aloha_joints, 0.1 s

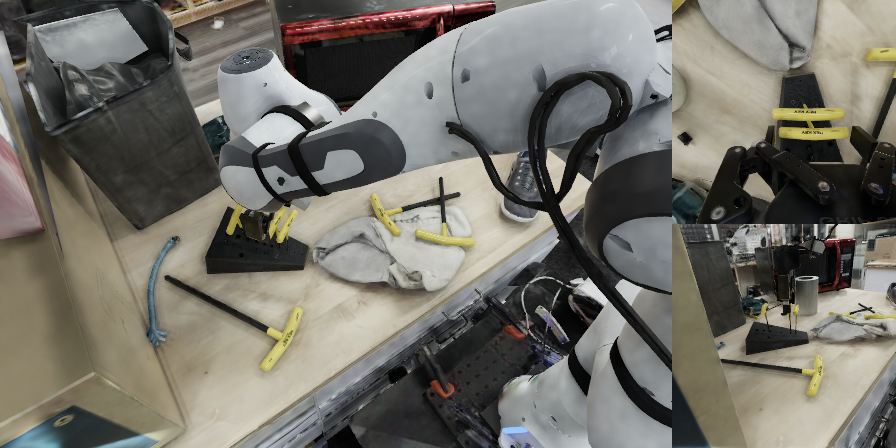R joints 26 12 -4 -116 4 127 -16, 534 230 110, -4 3 -100, -58 82 5, 88. Camera 110 383 760, 46 -31 -83, -57 -82 0
[0.460, 0.212, -0.071, -2.024, 0.075, 2.211, -0.283, 1.00]

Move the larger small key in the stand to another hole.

[0.463, 0.205, -0.070, -2.062, 0.077, 2.269, -0.277, 1.00]
